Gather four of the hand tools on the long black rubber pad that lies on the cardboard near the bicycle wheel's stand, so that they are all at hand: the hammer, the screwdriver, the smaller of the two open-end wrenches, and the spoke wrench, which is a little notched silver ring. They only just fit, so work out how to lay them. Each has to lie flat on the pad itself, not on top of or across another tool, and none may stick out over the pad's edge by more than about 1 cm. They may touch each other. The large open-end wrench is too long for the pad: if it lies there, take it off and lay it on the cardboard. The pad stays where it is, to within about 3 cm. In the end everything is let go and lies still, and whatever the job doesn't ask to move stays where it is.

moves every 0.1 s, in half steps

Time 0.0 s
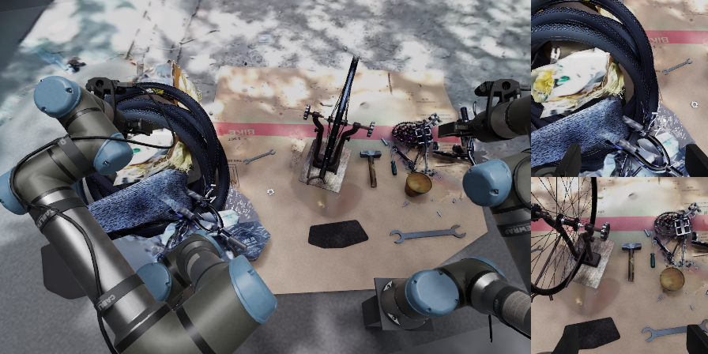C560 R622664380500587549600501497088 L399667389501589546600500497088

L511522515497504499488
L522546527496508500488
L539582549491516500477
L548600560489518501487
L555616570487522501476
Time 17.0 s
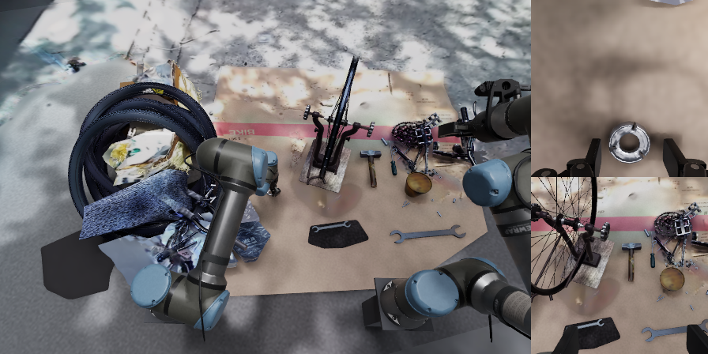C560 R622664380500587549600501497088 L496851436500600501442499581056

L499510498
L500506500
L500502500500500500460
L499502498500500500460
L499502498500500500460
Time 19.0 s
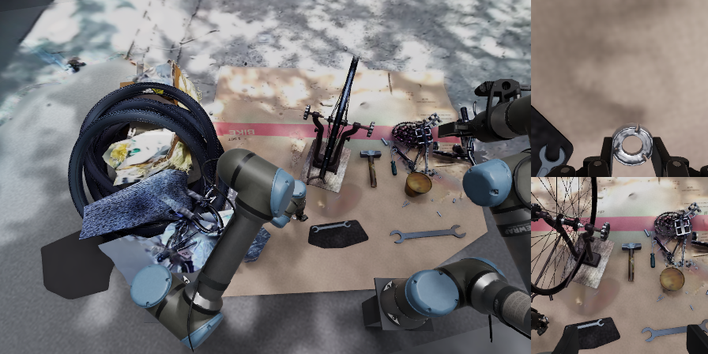C560 R622664380500587549600501497088 L528835393504600507439497579036

L596502398495480503490
L598502404491476505490
L581502427491476505490
L563502444490478503490
L531502473494486501490
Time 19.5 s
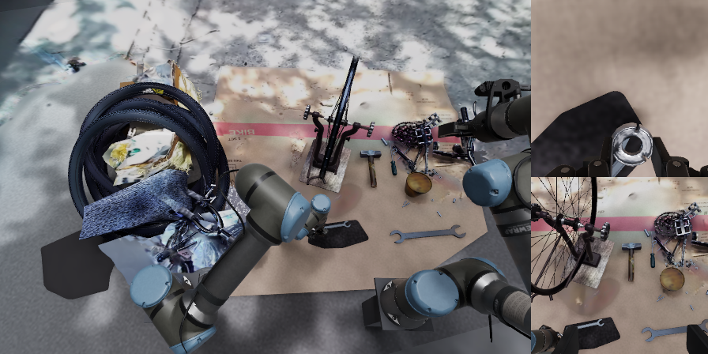C560 R622664380500587549600501497088 L545835376500600502427499569036

L515500489497494502490
hold
hold
hold
hold
L502524499
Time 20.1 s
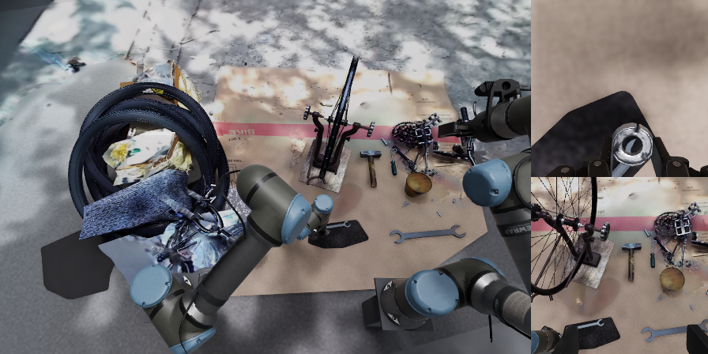C560 R622664380500587549600501497088 L547835374499600500425499567036

L501548497
L501568497
L501568497
L500552500
L500534500
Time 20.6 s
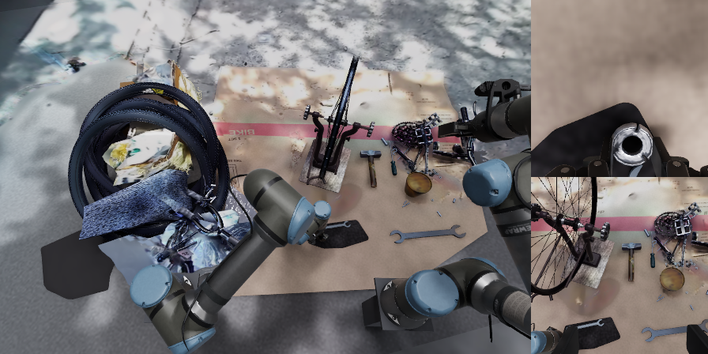C560 R622664380500587549600501497088 L547848374499600500425499567036

L501516502
L501514502
L500506500499500498514
L500504500499500498508
L498500501499500498508
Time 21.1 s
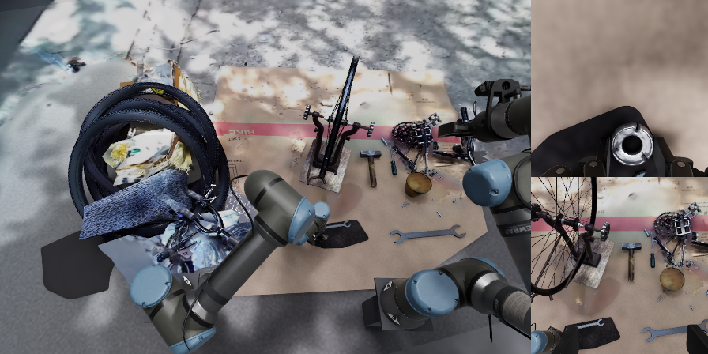C560 R622664380500587549600501497088 L547851374500600500425500567044

hold
hold
hold
hold
R507524512498500501487 L500472500
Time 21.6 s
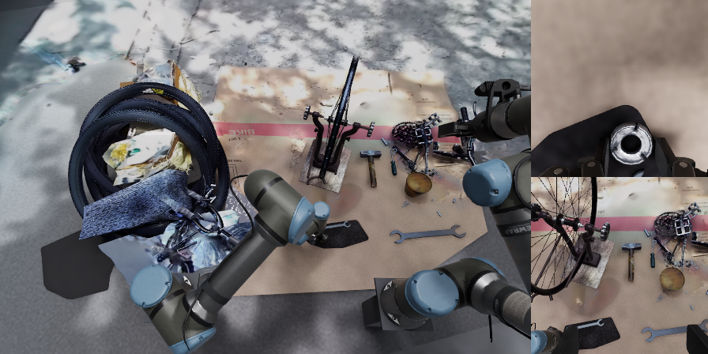C560 R622664381500587549600501497087 L547850374500600500425500567044

R512550525496500500487 L500446500
R523590545493500499474 L483406498
R526612554490500499485 L465388494
R532630562488502500473 L438376491502500499514
R531630563488502500486 L424382487502500499514
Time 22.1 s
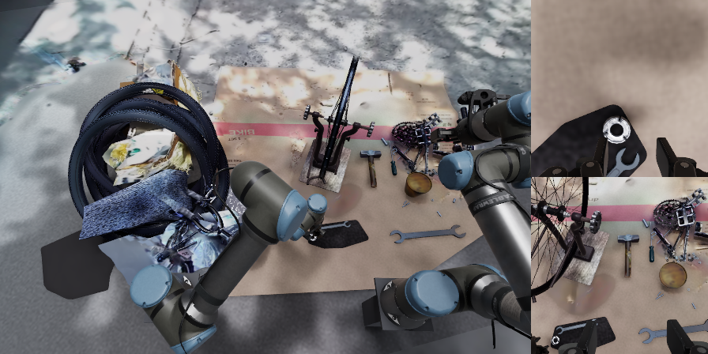C560 R627686392501590544600501496056 L539829372500600500425500567051

R533632564489502501487 L410392486502500499528
R533632564489500501500 L404396485500500500516
R533632564488500500500 L400402485500500500528
R531630563488500500500 L399404483500500500516
R531632563488502500500 L396406482500500500513
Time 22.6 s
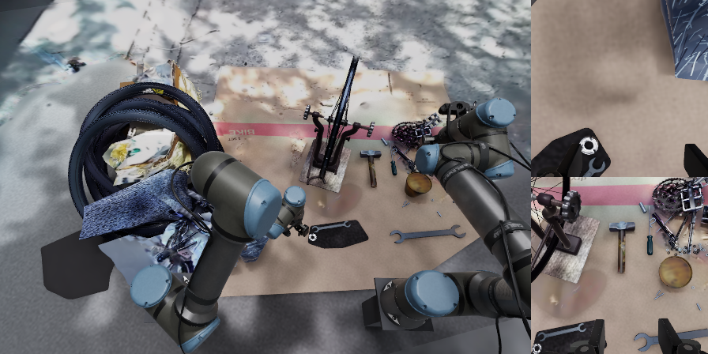C560 R635716407501593536600501496048 L516806368500600500425500567087

R532632562489502501500 L396406482
R532632562488500500500 L395406481
R533632564488500500500 L395406481
R533630567488500500500 L399408483
R532630565489502501500 L402412484
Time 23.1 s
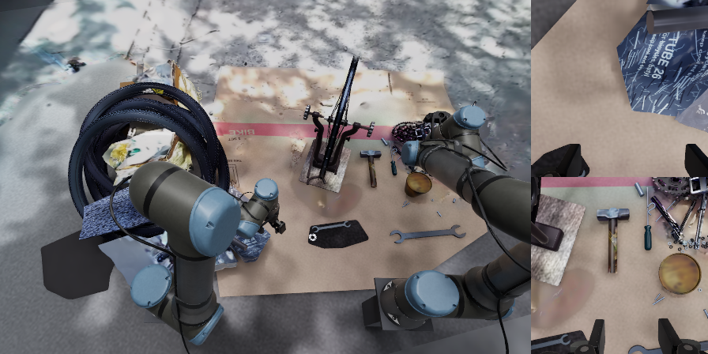C560 R642746422501596527600501495048 L492785364500600500425500567087

R532630565489502501500 L424432487
R532630565489502501500 L441448489
R533630564488500500500 L472474495
R533630564488500500500 L487488498
R533630564490500499500
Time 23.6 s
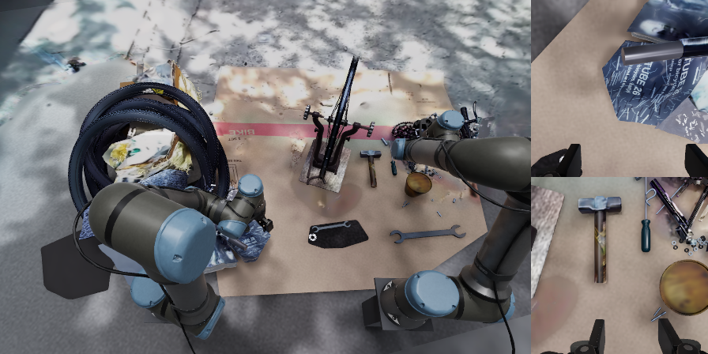C560 R649776436501598518600500494048 L482776362500600500425500567087

R534632566491502500500
R533632564489502501500
R533632564489502501500
R531630563488500500500
R532632562488500500500
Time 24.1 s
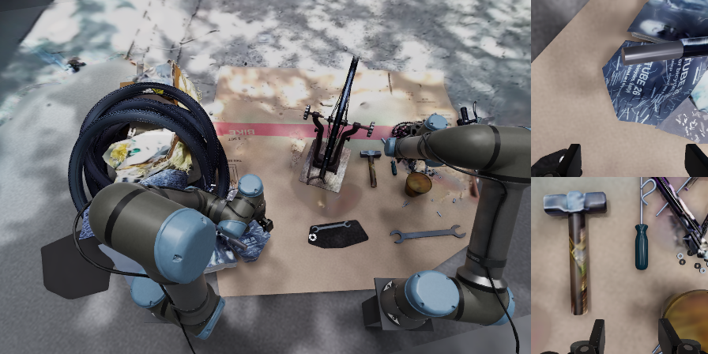C560 R656803450500599511600500493048 L482776362500600500425500567087

R532632562488500500500
R532632562489502501500
R531628560489502501500
R531626559489500501500
R525600545491500500500
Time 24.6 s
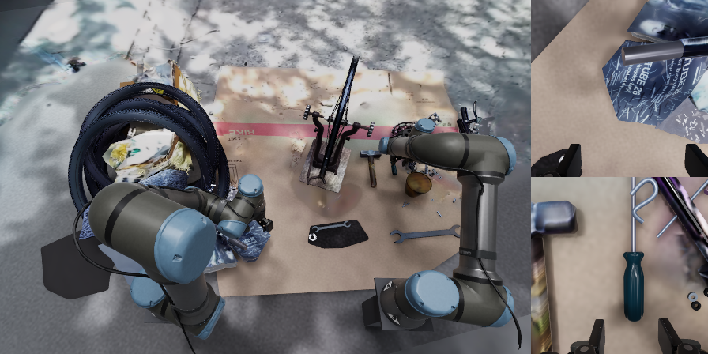C560 R664835466500600502600500492048 L482776362500600500425500567087

R519578533493500499500
R511538515
R505518504
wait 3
R500508500
R500514500
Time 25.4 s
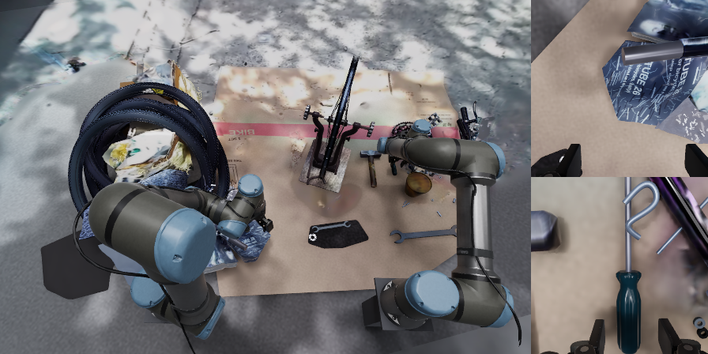C560 R665842469500600500600500492048 L482776362500600500425500567087

R499520498
R500520500501502502500
R498520501
R498518501
R500516500
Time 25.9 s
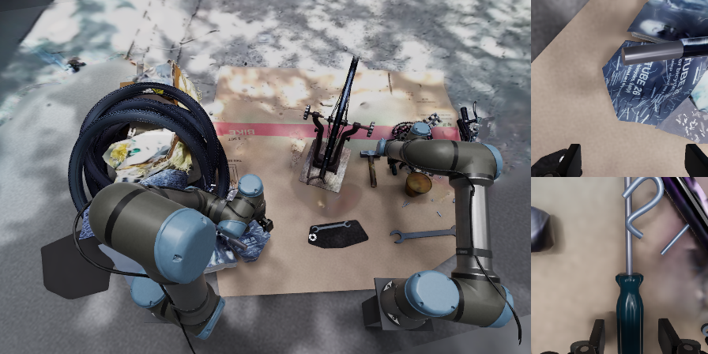C560 R665846469499600500600501491048 L482776362500600500425500567087

R500514500
R498514501
R500514500
R499516503
R499516503
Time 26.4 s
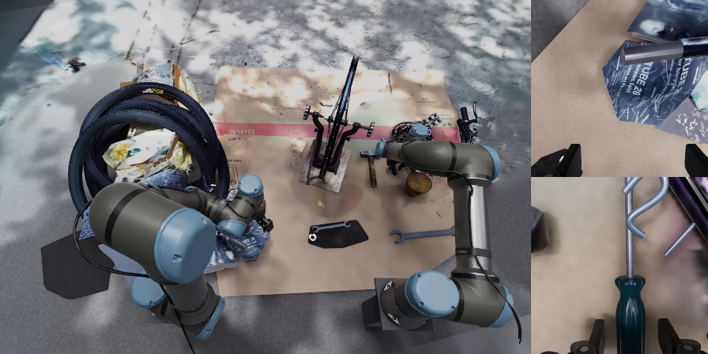C560 R665849469499600500600501491048 L482776362500600500425500567087

R500514500
R500514500
R500508500
R500506500
R500502500500500500460
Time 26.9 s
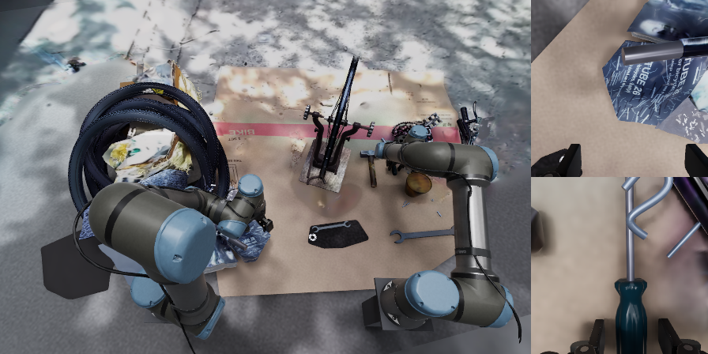C560 R665851469499600500600501491048 L482776362500600500425500567087

R500502500500500500460
R500502500500500500460
R500500500500500500468
R500500500500500500476
R500500500500500500476
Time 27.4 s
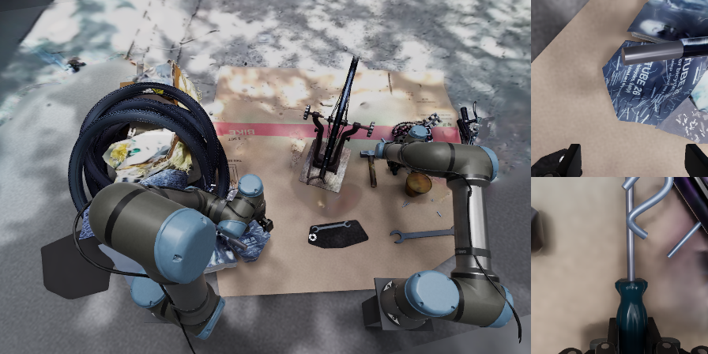C560 R665851469499600500600501491024 L482776362500600500425500567087

R495492491500500500476
R491484484
R477484467
R467484461
R460470454502498499490
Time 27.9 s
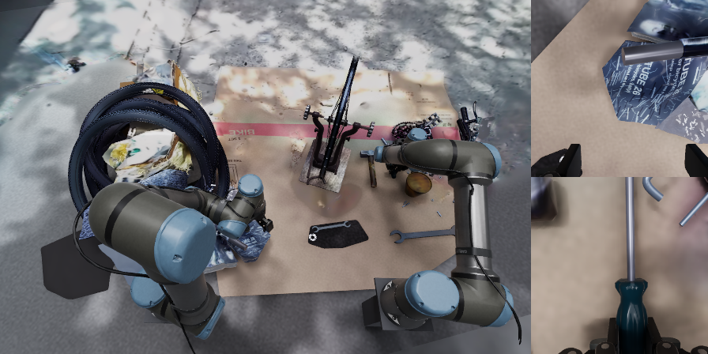C560 R662850463499600500600501491024 L482776362500600500425500567087

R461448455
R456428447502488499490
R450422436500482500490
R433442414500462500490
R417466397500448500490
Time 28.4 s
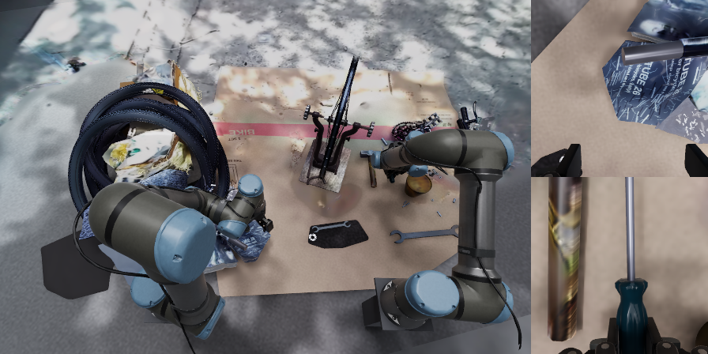C560 R652837449500600500600500503024 L482776362500600500425500567087

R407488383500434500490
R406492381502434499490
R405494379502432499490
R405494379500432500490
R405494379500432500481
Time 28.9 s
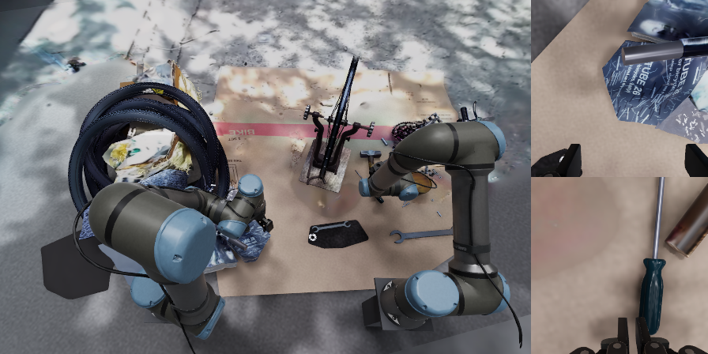C560 R628836418500600500582500558005 L482776362500600500425500567087

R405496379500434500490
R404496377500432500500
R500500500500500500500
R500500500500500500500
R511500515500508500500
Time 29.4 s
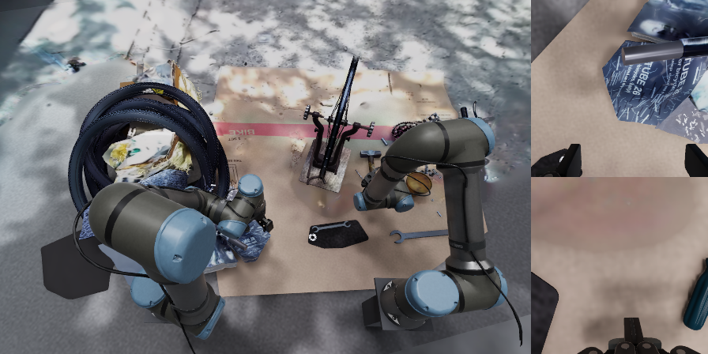C560 R621835409500600500570500572000 L482776362500600500425500567087

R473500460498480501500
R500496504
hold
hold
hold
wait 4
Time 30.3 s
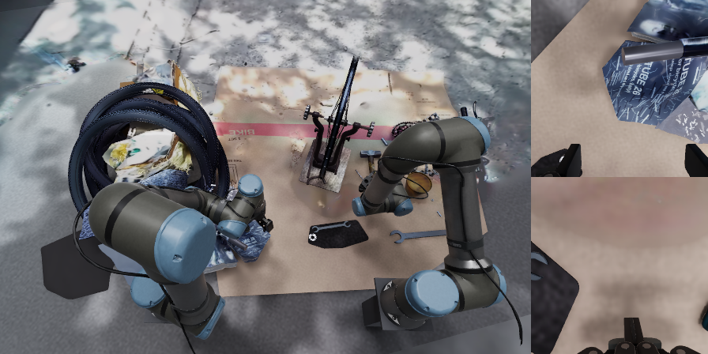C560 R617835404499600500563501578000 L482776362500600500425500567087

R518506524498514497516
R538510547496526493516
R567516586491546489532
R580520602489554488520
R573520594490550490532
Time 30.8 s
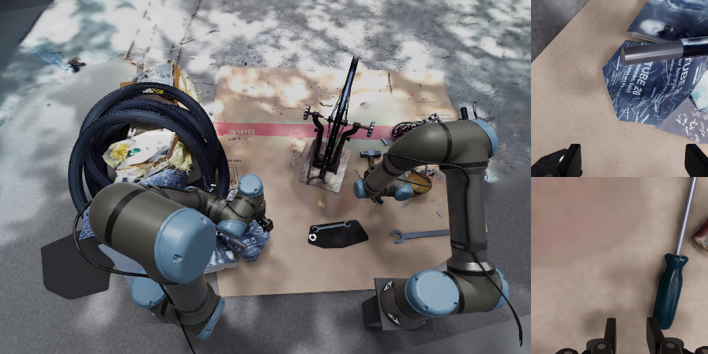C560 R629838419505600493583500556030 L482776362500600500425500567087

R557516569492538493519
R528510534494518497515
R513506515497508499500
R499504498
hold
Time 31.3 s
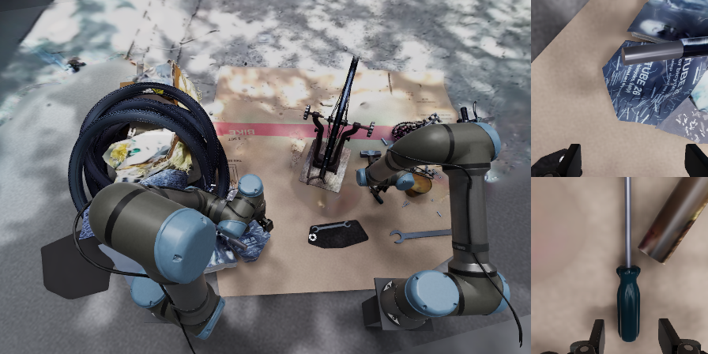C560 R634839426506599490589499546048 L482776362500600500425500567087

R501504497
hold
hold
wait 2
R500506500
R500514500
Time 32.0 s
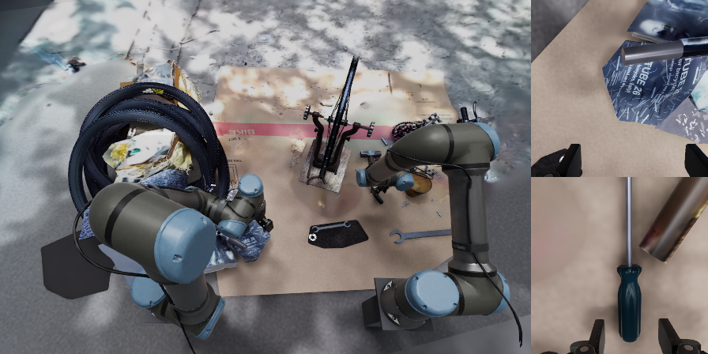C560 R634840426506599490589500546048 L482776362500600500425500567087

R500520500
R500520500
R500520500
R501520502
R501518502
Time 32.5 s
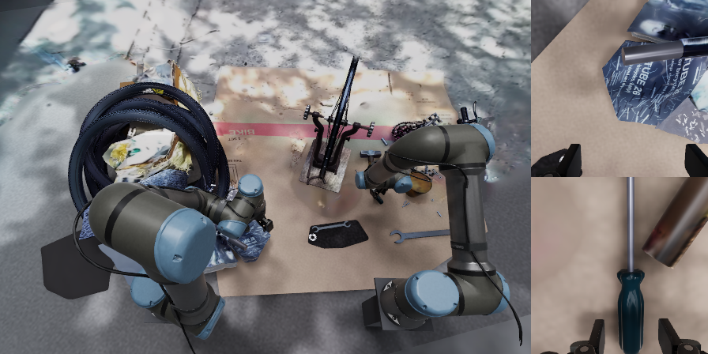C560 R635845425506599490589500546048 L482776362500600500425500567087

R501516502
R500514500
R498514501
R498514501
R498514501
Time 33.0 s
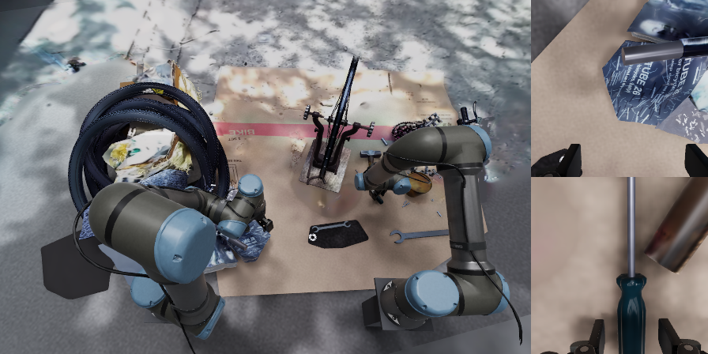C560 R635848425506599490589500546048 L482776362500600500425500567087

R498514501
R498514501
R499514503
R499512503
R499508503
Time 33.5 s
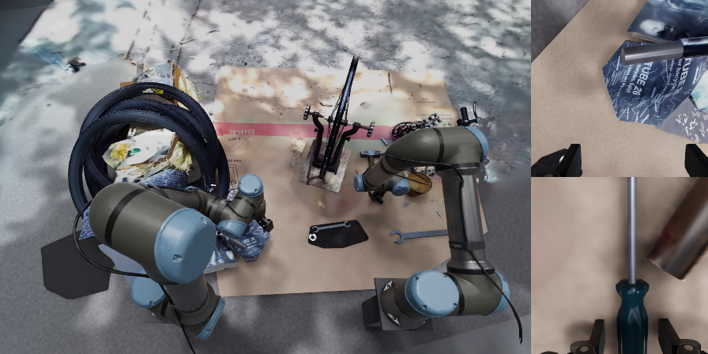C560 R635851426506599490589500546048 L482776362500600500425500567087

hold
R500500500500500500460
R500500500500500500460
R500500500500500500460
R500500500500500500468
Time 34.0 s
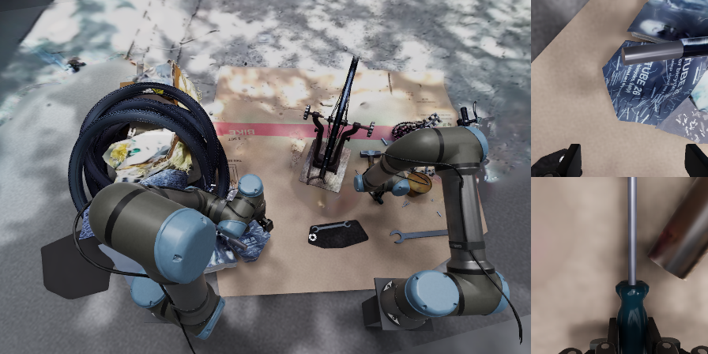C560 R634851425506599490589500546024 L482776362500600500425500567087

R500500500500500500476
R500500500500500500476
R500498500500500500476
hold
R500472500
R500446500
R490410487500492500490
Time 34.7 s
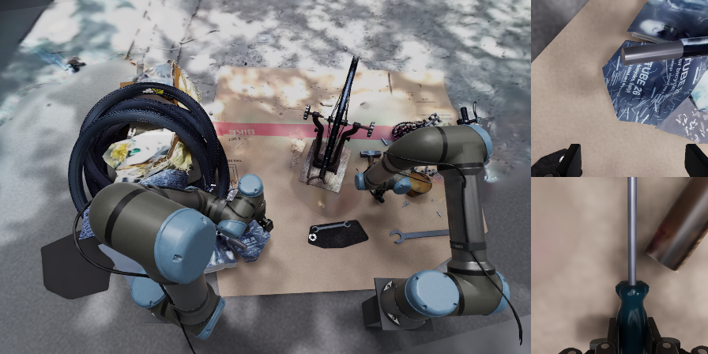C560 R634845425506599489589500546024 L482776362500600500425500567087

R479394475500486500490
R450416439500466500490
R428452412502450499490
R413488390500438500490
R414496392500438500490
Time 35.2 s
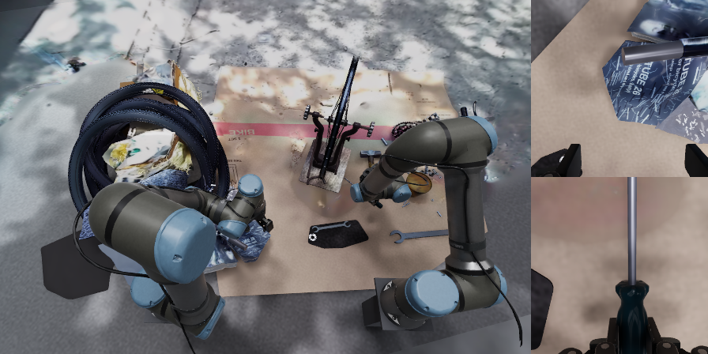C560 R621832407509599492569500573024 L482776362500600500425500567087

R412504391500440500490
R411504390500438500490
R412504391500438500490
R414508388500438500490
R416508391500442500490
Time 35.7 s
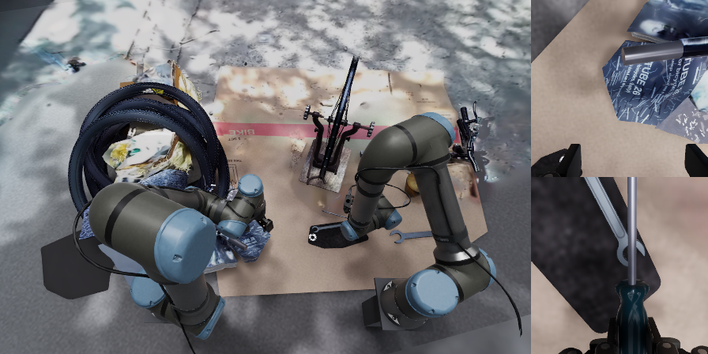C560 R603833385512599497531500595024 L482776362500600500425500567087

R418508395500442500490
R436506419500454500490
R452504435500464500490
R478502469500484500490
R491500484500492500490
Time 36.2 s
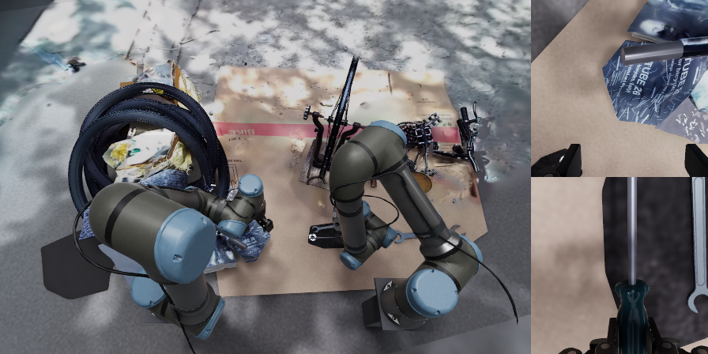C560 R589834367512599501497500600024 L482776362500600500425500567087

hold
hold
hold
hold
R502528499
R503556501
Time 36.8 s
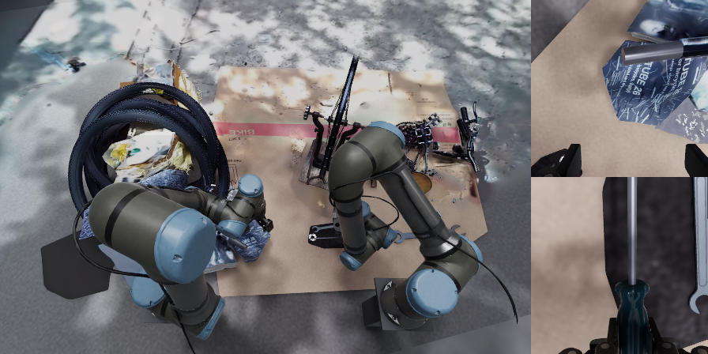C560 R589837367512599501497500600024 L482776362500600500425500567087

R501572502
R501566502
R500548500
R500532500
R499518503
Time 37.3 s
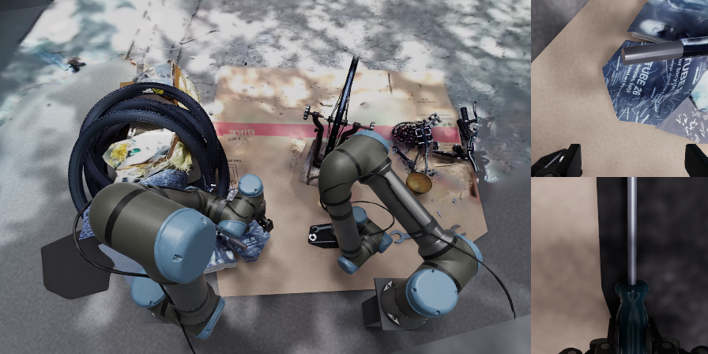C560 R590848367512599501497500600024 L482776362500600500425500567087

R497514504
R499508503500502500514
R498504501500502500508
R498502501500502500508
hold
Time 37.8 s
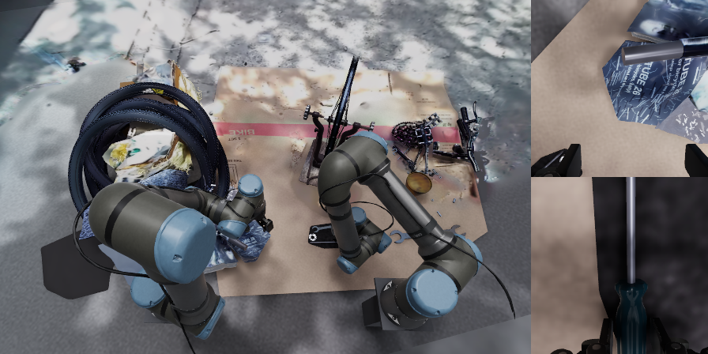C560 R590850367512599501498500600034 L482776362500600500425500567087

hold
hold
hold
R500470500
R500440500
R512410534499512503500
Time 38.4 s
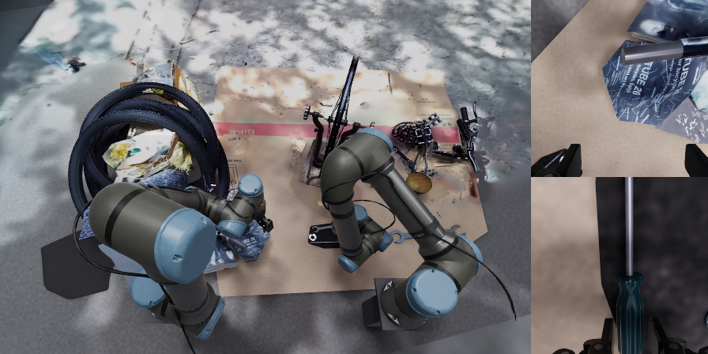C560 R590844367512599500499500600032 L482776362500600500425500567087

R526406570501526506500
R544430615501544511507
R551460632504552511507
R556486645504558511514
R556492645504558511507
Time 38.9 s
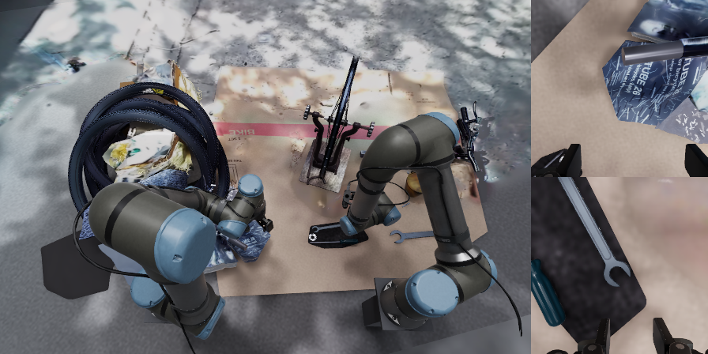C560 R600832394504600499535500594042 L482776362500600500425500567087

R556496645505558513513
R557494647507558512507
R558496644508556509507
R558498644508556509500
R559498641509556509500
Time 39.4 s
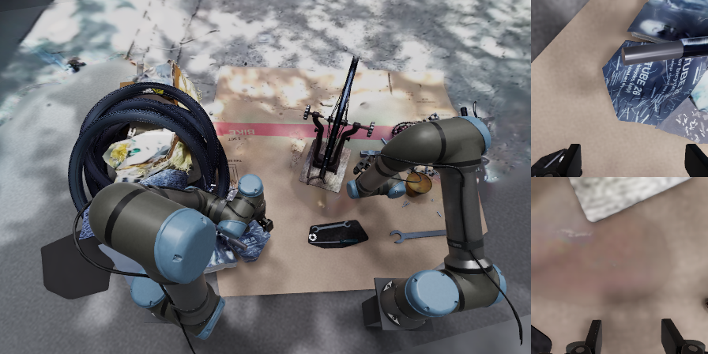C560 R613832428496600505573500569053 L482776362500600500425500567087

R559498641511558508500
R559498641511558508500
R558498644511558508500
R560498643512558505500
R560500643511558503500
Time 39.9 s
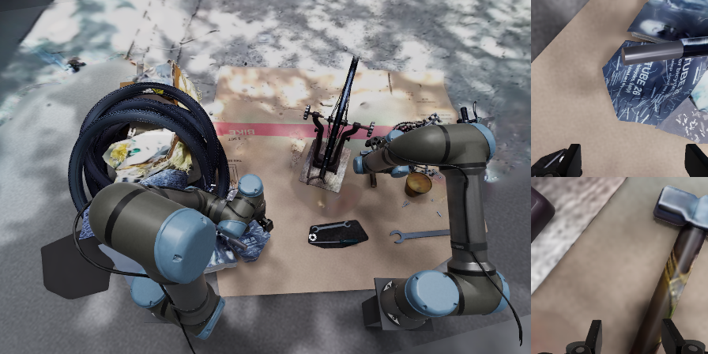C560 R626831461495599516596500529053 L482776362500600500425500567087

R559510639511556503500
R556520633511552503500
R542536596509538500500
R528546562506526499500
R513534523502510499500
